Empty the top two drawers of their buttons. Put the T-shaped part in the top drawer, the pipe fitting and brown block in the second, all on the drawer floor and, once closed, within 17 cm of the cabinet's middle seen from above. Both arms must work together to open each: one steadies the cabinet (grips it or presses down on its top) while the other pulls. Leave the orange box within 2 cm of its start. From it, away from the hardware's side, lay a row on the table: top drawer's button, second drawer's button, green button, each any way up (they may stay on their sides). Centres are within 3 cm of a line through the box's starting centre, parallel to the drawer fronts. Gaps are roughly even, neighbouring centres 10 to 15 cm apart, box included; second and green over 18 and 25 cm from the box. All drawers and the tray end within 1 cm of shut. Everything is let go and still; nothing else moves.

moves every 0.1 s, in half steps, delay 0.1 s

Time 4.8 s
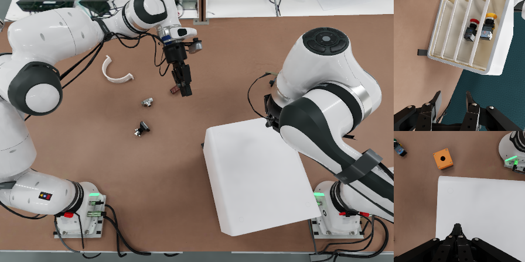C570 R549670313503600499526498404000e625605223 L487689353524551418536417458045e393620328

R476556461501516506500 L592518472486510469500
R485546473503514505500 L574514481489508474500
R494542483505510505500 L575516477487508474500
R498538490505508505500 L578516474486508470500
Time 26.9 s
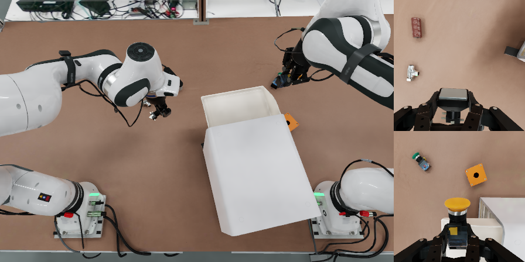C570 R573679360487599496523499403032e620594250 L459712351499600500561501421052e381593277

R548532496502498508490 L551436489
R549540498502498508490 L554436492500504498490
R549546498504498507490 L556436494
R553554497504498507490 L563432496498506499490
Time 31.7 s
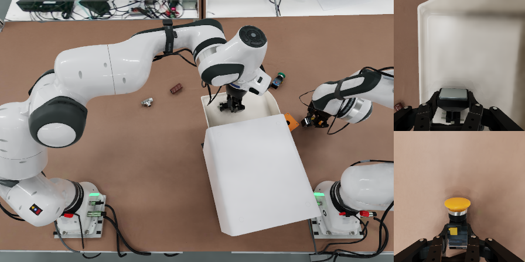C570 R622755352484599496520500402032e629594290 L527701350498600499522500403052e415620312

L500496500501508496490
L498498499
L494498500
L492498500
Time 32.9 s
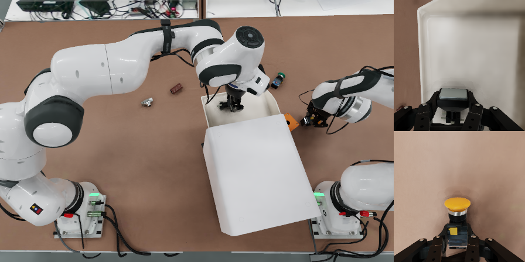C570 R622755353483599497520500402032e629594290 L527701351500600501519501402052e414619312

L503498495
L503498495
R500502498498500500524 L503498495498498500524
R500502498498500500524 L503498495498498500524
R500502498498500500524 L503498495498498500524
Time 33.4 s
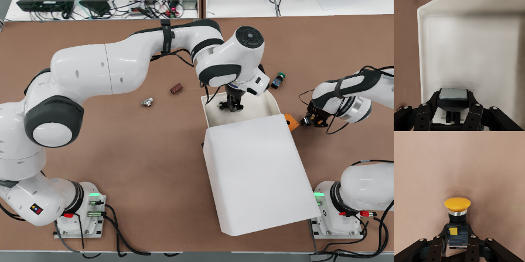C570 R622755353483599497519500402039e629595290 L527701351500600501519501402057e414619312

R500500500498500500517 L503498495498498500518
R499496502500500500505 L505496495498498500506
R499494502 L505496495
R500494500 L505496495
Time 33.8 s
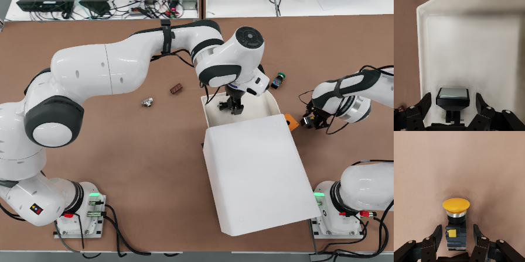C570 R622756353483598496519500402056e629595291 L527701350500600500519500402076e414619312

R500494500 L505496495
R500494500 L505496495
R500494500 L505496495
R500494500 L505496495
R500494500 L503496497
R504468501 L503462497
R509444502 L504426499
R512408499 L496406509493498496500
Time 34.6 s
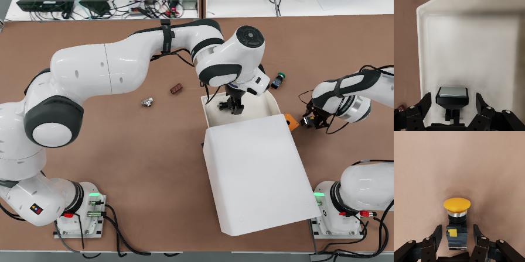C570 R621755353482598496519500402056e629594288 L527698350499600500519500402076e413619312

R517380496 L487398520485498491500
R506372484502502493460 L475432533474498486500
R495374472503504489460 L468468543467498484500
R489398466502504485460 L470498543467498484500
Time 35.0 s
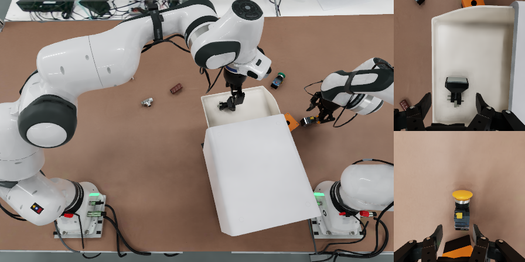C570 R621739355480598496521500402039e626592274 L524685353504600491522490403076e411617313

R480412455502504483461 L468514545464498482460
R473420451502504483476 L469522541462498481460
R475430453502504483487 L475524533466500482460
R474426453504504483500 L473528540466498480460
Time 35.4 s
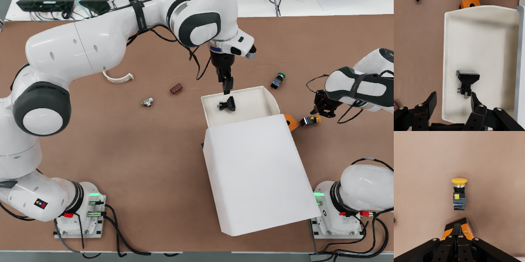C570 R616728352483598496520500402000e622592258 L518686360512597477523475406053e406618318

R472422454505504480500 L472528542463498478463
R476430456506504482500 L476526537466498480473
R475426457505504480499 L476530537464498480482
R472426456505504480499 L480532534463498478500
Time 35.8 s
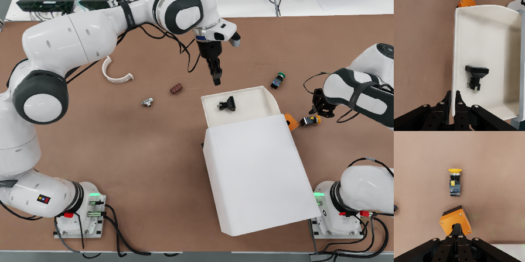C570 R610718347487599496521499402001e619596243 L512689367520590462522458412009e400621325

R476432461506504482499 L487528530465498478500
R470428462506504484499 L494532526463498476500
R466424463507504486499 L499536519461498477500
R469430467505504486499e501544423 L506534515465498478500
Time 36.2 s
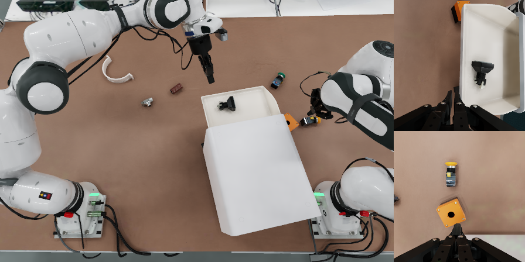C570 R602708341492600497521499402001e618602230 L508694372529579447520440422008e396627332

R464428466505506488499e502544429 L512538505465496478500
R462428464505506488499 L516538498465496478500
R463434468504506491499 L515534494470498479500
R454432466504506493499 L516524475473500484500
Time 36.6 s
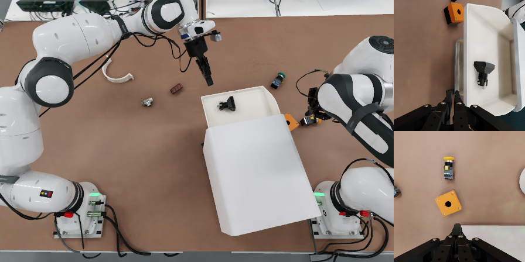C570 R597700337495600497522498402001e618606223 L508700372535569437517429432008e395633337

R449432463505506495499 L520514456475504490500
R452438467505508495499 L520506449480506493500
R447436464505508497499 L522504432480506495500
R443436461505508497499 L523504420478506495500
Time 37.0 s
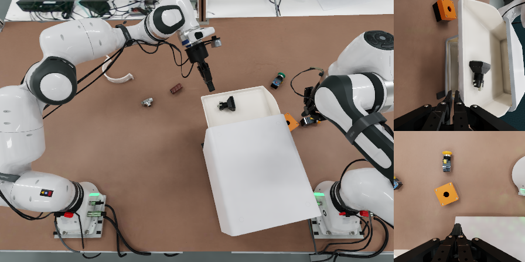C570 R588690332497600497522498403001e619609218 L510702365537559428512420441008e394637339

R447440464505508497499 L519508421479506497500
R441440462504508499499 L519510413479506499500
R436442459504508499499 L520510408477506500500
R441448462504508499499 L517510413477506500500
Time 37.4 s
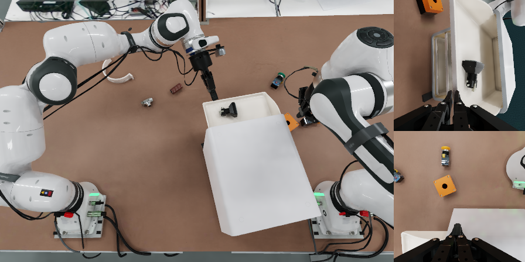C570 R580682328499600498522498403001e620610216 L513702353534552422509415448008e395637339

R436450459504508499499 L518510411477506500500
R431450458504508499499 L521512406475506500500
R436454461504508501499 L521512414478504502500
R431458458504508501499 L523512412478504502500
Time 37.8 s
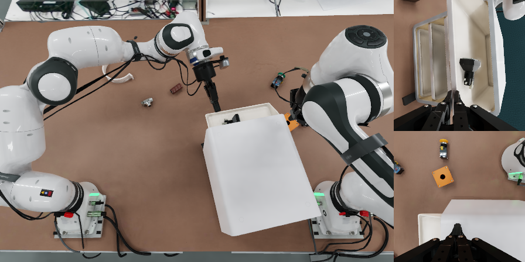C570 R569676322500600498523498403001e621611215 L514701341530544415506410456008e395637339

R428464454504508501499 L524512409476504502500
R435470457502508500499 L522512418478502504500
R430478454502508500499 L521512431482502503500
R424482453502508500499 L520512441484500502500
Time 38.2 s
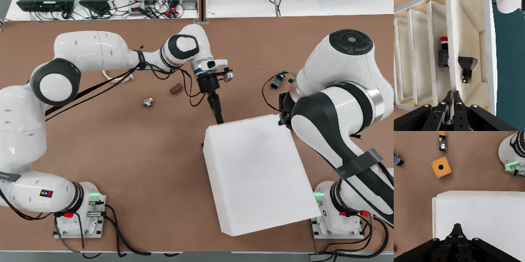C570 R559672316500600499523499403001e620612214 L516702329526536410505407464008e397638339

R429488458502510500499 L519512454486498503500
R436512461500510500499 L517510469490496502500
R444534465499508502499 L516510481492496502500
R461550477499508502499 L515510488494496501500
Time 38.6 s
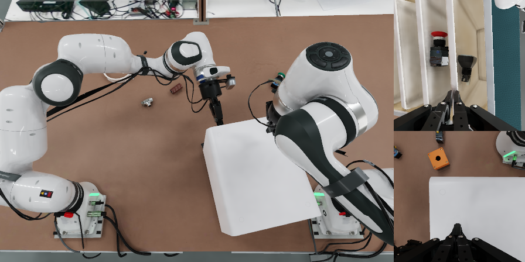C570 R550673311501600500523500403001e619613213 L517702325525532409505405468008e397639339

R477556491501508504499 L514510488494496501500
R490550501501510504499 L506516517494496501500
R495540503501510504499 L499522546494496501500
R495530503501508506499 L497550554494496501537
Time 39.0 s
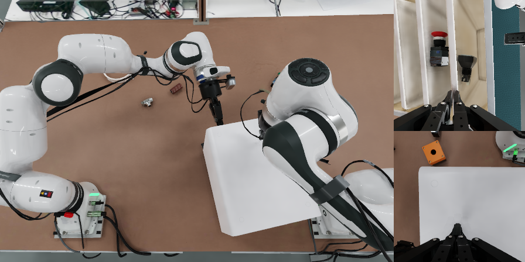C570 R547681309502600499523499403001e618613213 L517702325525532409505405468008e397640339

R494522501501508506499 L494576555496496501537
R494516501501508506499 L498580540498498500536
R494518500501508506499 L506582507498500500524
R492520500501506506499 L513576484500502500512
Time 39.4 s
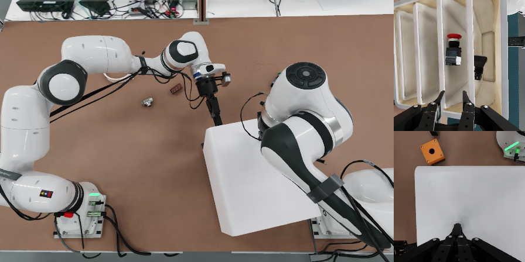C570 R547684309502600499522499402001e618613213 L515709332528530409507405471038e397644341

R494516500503506503499 L515562480
R494516500503506503499 L520554472506502499500
R494514500503506503499 L519546470508502498500
R494514501501506506499 L515542469508500498500
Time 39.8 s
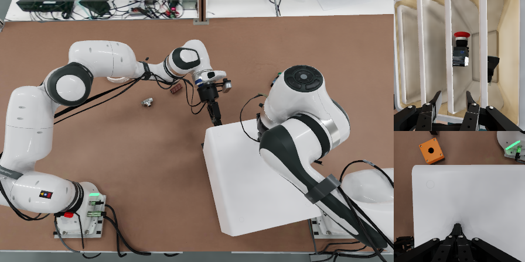C570 R547686309502600499522499402001e618613213 L516715328527528408507404473044e399648342

R494516500501506506499 L510540473506500499500
R494518500501506506499 L506536476506500499500
R496520499501506504499 L505530478
R496524499501506504499 L507528480
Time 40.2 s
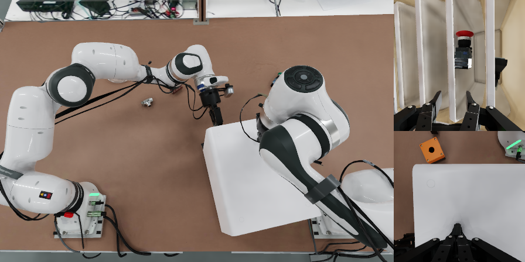C570 R547686309502600500522499402001e618613213 L518718324526529408507404472044e400648342

R496526499501506504499 L509526479
R496528499501506504499 L509524477
R498530499501506504499 L509522477
R498530499501506504499 L506520484
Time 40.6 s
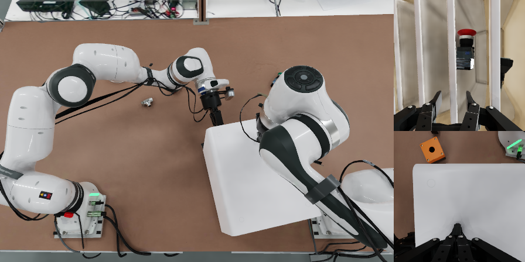C570 R547686309502600500522499402001e618613213 L518719322526529408507404472044e400648342

R498530499501506504499 L505518488
R500530498501508504499 L504516493
R500530498501508504499 L503514495
R500530498500508502499 L503514495
R500530498500508502499 L503514495
R500530498500508502499 L503514495
R500530498500508502499 L503514495
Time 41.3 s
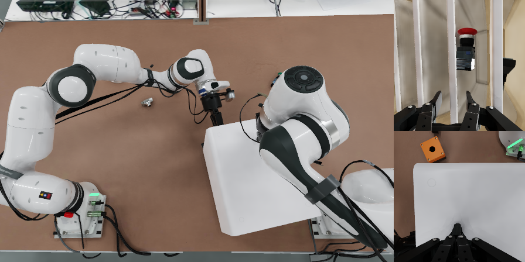C570 R547686309501600500522500402001e618613213 L519719321526529408507404472044e401648342

R500530498500508502499 L503512495
R500530498500508502499 L501508496
R500530498500508502499 L500504498
R500530498500508502499
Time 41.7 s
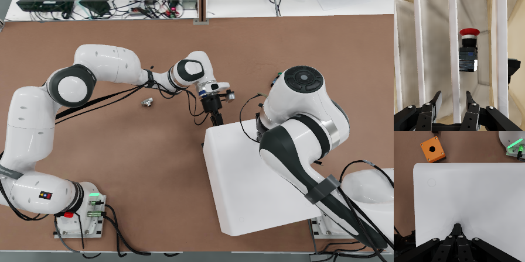C570 R547686309501600500522500402001e618613213 L519721320527530408506405471044e401648342

R500530498500508502499
R500530498500508502499
R500530498500508502499 L498502500502500501490
R500530498500508502499 L498502500502500501490
R500530498500508502499 L498502500502500500482
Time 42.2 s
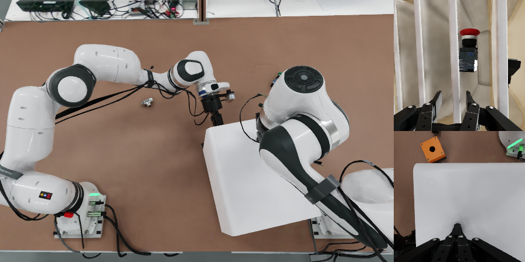C570 R547686309501600500522500402001e618613213 L519721320527530409506405470035e401648341

R500530498500508502499 L498502500500500500491
R500530498500508502499 L498502500500500500485
R500530498500508502499 L498502500500500502492
R500530498500508502499 L498502500500500500475
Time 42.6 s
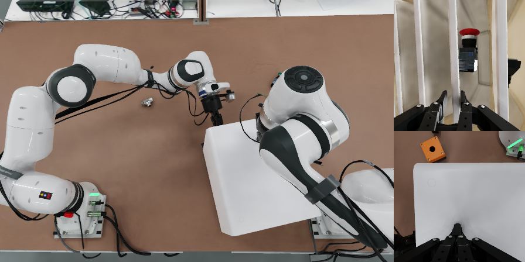C570 R547686309501600500522500402001e618613213 L519721320527530409506405470023e401648341

R500530498500508502499 L499504502500500502481
R500530498500508502499 L499506502500500502482
R500530498500508502499 L497510503500500502486
R500530498500508502499 L497510503500500502486
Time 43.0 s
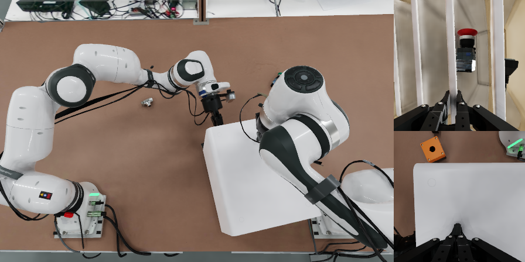C570 R546686309501600500522500402001e618613213 L519720320527530409506405470014e400647341

R500530498500508502499 L497510503500500502486
R500530498500508502499 L497510503
R500530498499508502499 L497510503
R500530498499508502499 L497510503
R500530498499508502499 L497510503
R500530498500508502499 L493510529502496500490
R500530498500508502499 L489510554502490500490
R500530498499508502499 L482510583501486498490
R499530496499508502499 L478510607503482495490
R499530496499508502499 L480508600500482494490
R500530498500508502499 L480508600500482494490
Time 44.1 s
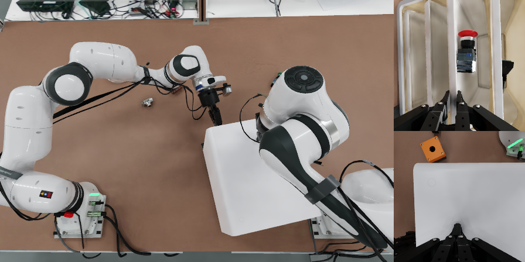C570 R546686309501600500522500402001e618613213 L517720331534532411507405469014e397648343

R501530498499508502499 L480508598500482492490
R501530498499508502499 L483508585498486492490
R501530498499508502499 L483508585498486492490
R501530496500506502499 L485508578496486493490
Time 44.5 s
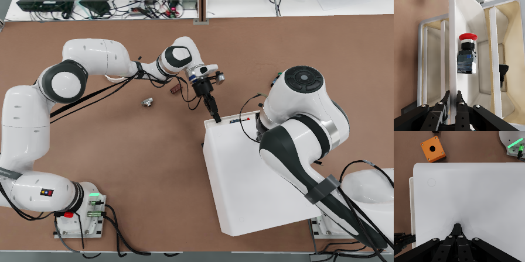C570 R546686309501600500522500402001e618613213 L515720342540533414508406468014e394648344

R501530498500506502499 L485508572496488491490
R501530496500506502499 L488508565496490491490
R501530496499508502499 L492508548494492491490
R501530496499508502499 L492508541494494491490
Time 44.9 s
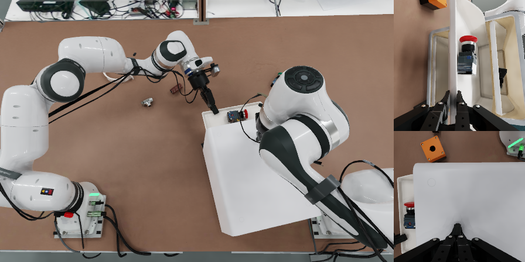C570 R546686309501600500522500402001e618613213 L514720351545533417509406467014e392648345

R501530496499508502499 L493508537492494492490
R501530496499508502499 L493508537492494492490
R501530496499508502499 L492508535492494492490
R501530496499508502499 L492508535492496494490
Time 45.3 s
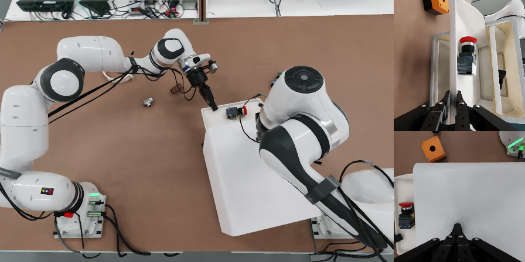C570 R546686309501600500522500402001e618613213 L513720354548533419509406467014e391649345

R501530496499508502499 L494508534492496494490
R501530496499508502499 L494508534492496494490
R501530496499508502499 L495508528492496494490
R501530496499508502499 L495508522492496494490
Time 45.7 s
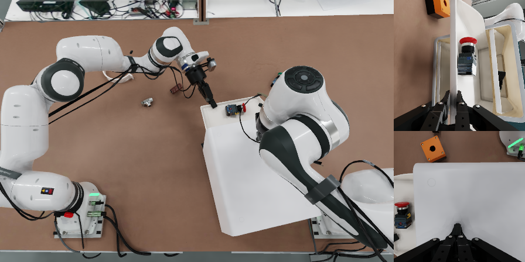C570 R546686309501600500522500402001e618613213 L512720358549533419509406467014e391650346

R501530496499508502499 L496508517492498494490
R501530496499508502499 L498508515492498494490
R501530496499508502499 L498508515492498494490
R501530496499508502499 L498508515492498494490
R501530496499508502499 L498508515492498494490
R501530496499508502499 L498508515492498494490
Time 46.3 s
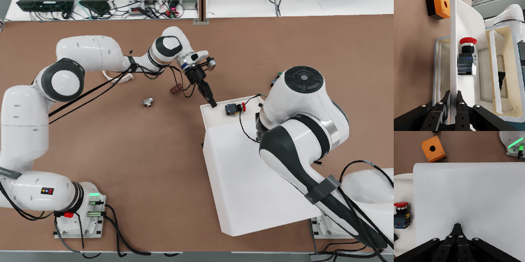C570 R546686309501600500522500402001e618613213 L512720358549533419509406467014e391651346

R501530496499508502499 L497508513492498494490
R501530496499508502499 L498508509495498495490
R501530496499508502499 L499508504
R501530496499508502499 L500508500
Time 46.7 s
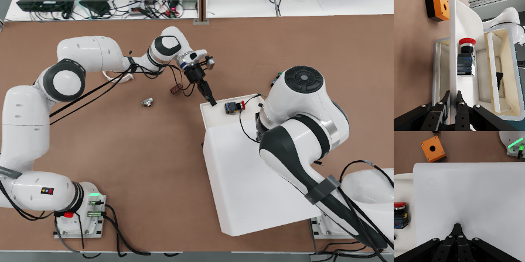C570 R546686309501600500522500402001e618613213 L512720360551530419507405469014e391652346

R501530496499508502499 L500508500
R501530496499508502499 L500508500
R501530496499508502499 L500508500500500498530
R501530496499508502499 L500508500500500498530
R501530496499508502499 L500508500500500498530
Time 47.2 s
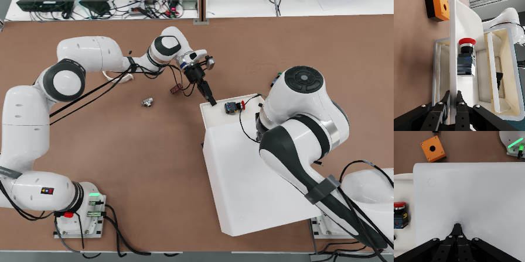C570 R546686309501600500522500402001e618613213 L512721360551530419507405469024e391652346

R501530496499508502499 L502504500498500499521
R501530496499508502499 L506496499498500499509
R501530496499508502499 L506492499
R501530496499508502499 L506490500
